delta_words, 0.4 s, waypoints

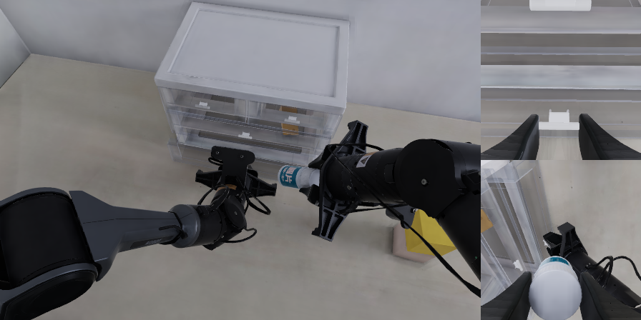R 114 420 223, -28 86 42, -37 31 -88, 35. L 2 594 342, 15 59 79, 98 1 -19, 29. Camera 634, 0 85 53, 100 0 0

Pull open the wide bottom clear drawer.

R close 35 L left 20 near 92 tipaway 0 close 7
